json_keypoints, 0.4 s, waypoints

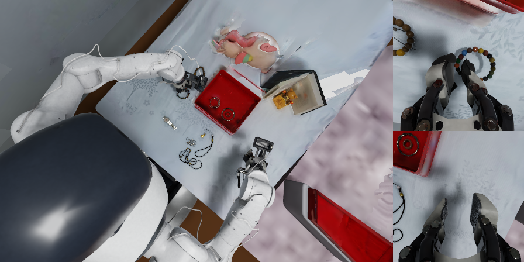R 408 -291 153, 57 21 -79, 35 -94 0, 36. L 459 153 42, 8 -20 -98, -94 -34 0, 8. Camera 226 -116 1102, 10 8 -99, 64 -77 0
{"right": {"points": [339.0, -316.2, 247.5, 398.2, -264.8, 152.5, 417.5, -317.0, 152.6]}, "left": {"points": [449.6, 176.4, 159.1, 445.5, 147.8, 41.7, 471.8, 157.3, 41.8]}}

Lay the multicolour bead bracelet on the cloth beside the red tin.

{"right": {"points": [338.8, -316.0, 247.3, 398.2, -264.8, 152.4, 417.3, -316.8, 152.5]}, "left": {"points": [476.0, 189.5, 131.6, 475.4, 162.3, 14.3, 494.2, 169.1, 14.3]}}
